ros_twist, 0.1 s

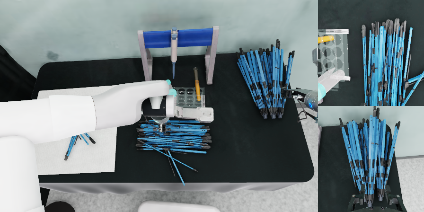R 531 -396 182, 64 -2 -77, -5 -100 -2, 40. L 439 50 122, 21 1 -98, -98 1 -21, 37. Camera 152 -11 876, 42 10 -90, 3 -100 -9

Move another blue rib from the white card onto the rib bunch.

right_twist: {linear: {x: 0.000, y: 0.000, z: 0.000}, angular: {x: 0.00, y: 0.00, z: 0.00}}
right_gripper: {position: 0.040}
left_twist: {linear: {x: 0.034, y: 0.031, z: 0.009}, angular: {x: -0.08, y: -0.07, z: 0.00}}
left_gripper: {position: 0.038}
